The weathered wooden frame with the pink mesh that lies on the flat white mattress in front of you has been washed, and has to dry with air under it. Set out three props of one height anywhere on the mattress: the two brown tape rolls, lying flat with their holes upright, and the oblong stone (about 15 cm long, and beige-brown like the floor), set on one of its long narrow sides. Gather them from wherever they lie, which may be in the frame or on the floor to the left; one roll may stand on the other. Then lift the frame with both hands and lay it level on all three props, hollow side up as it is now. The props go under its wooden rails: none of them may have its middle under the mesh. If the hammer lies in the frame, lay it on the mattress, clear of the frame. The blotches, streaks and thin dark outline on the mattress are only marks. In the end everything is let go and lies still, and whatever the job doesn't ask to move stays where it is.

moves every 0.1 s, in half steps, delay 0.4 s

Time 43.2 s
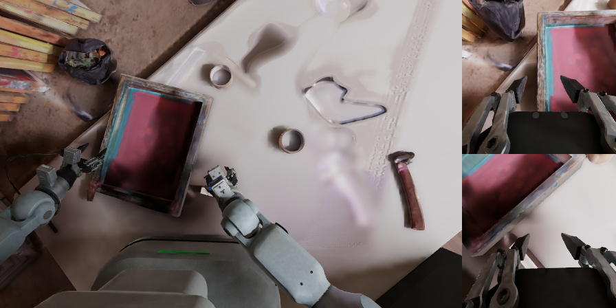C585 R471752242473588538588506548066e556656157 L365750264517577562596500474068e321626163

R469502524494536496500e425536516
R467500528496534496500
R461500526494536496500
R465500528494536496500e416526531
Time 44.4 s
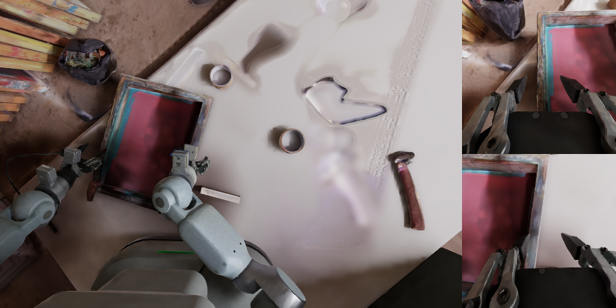C585 R453751255504594535598502483066e515673165 L365750264517577562596500474068e321626163

R495500510500510498500e506498546
R495498514502506496500
R492498508498504498500
R492498504
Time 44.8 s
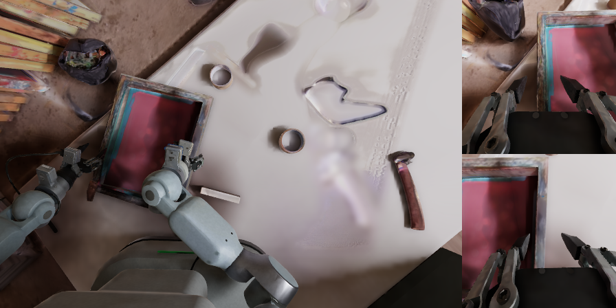C585 R450750258507594533597501476066e512674172 L365750264517577562596500474068e321626163

R500498504e505498516
Re509498514
R504500502
hold
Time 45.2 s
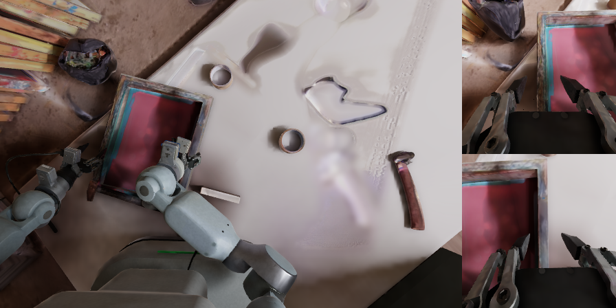C585 R449750260509594533596501473066e512674177 L365750264517577562596500474068e321626163

hold
hold
hold
hold
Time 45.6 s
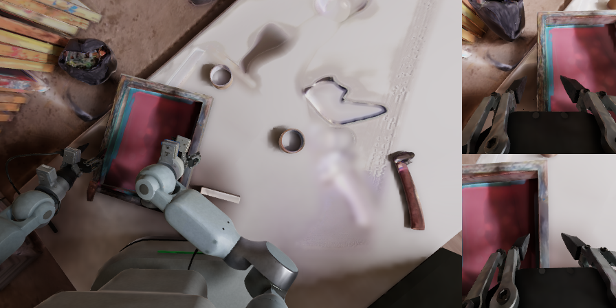C585 R449750260509594533596500472066e512673179 L365750264517577562596500474068e322627163

R500514500 L498514504
R500528500 L498528506
R500544504 L497542510
R500546506500502498500e505496526 L497546514
R502534504e510496528 L497532510
R502526508 L494526508
R502526506 L497526510
R502526506 L498526508
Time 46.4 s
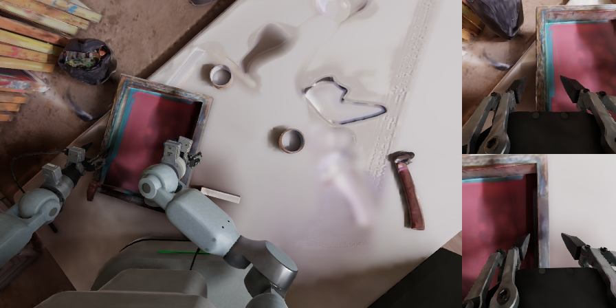C585 R449757260510594532596500471066e512673180 L366757265517577562596500473068e325632163

R498514504e511496519 L496516506
R498510504e513494523 L496512504
R502512508 L498512506
R502516504 L498514504
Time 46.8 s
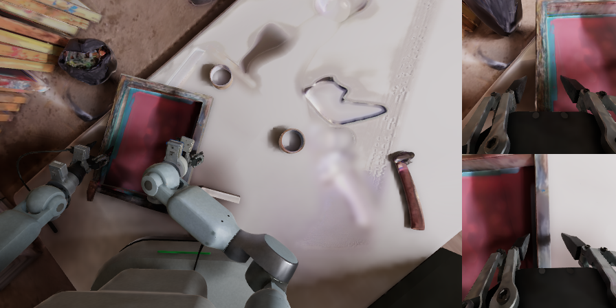C585 R450763261511594532596499471066e513673184 L366762267517577562596500474068e328637164

R502514502 L496512504
R498510504e509496520 L496512504
R496510504e511494523 L498512504
R500504508 L498508504
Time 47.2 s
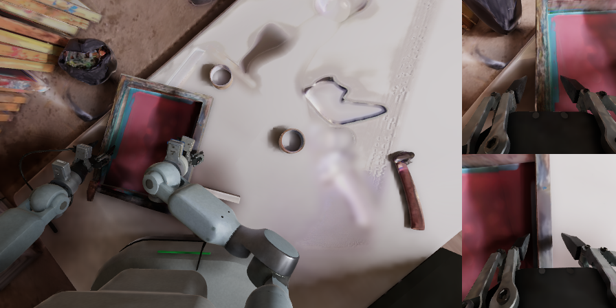C585 R450765261511594532596499471066e514672187 L366765268517577562596500474068e329639165

R502502504 L498502502
hold
hold
hold
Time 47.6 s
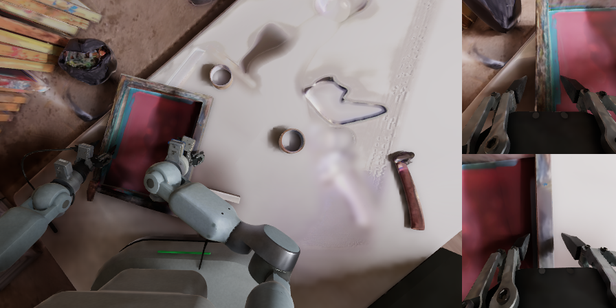C585 R450767262511594532596499471066e514672189 L366767268517577562597500474068e330640166

R500500500502500502460 L498500500500502502460
R500500500502500500460 L498500500500502502460
R500500498500498500460 L498500500500500500460
R498500498500500500474 L498500500500500500475
R504502500500500500482 L494500502500498502482
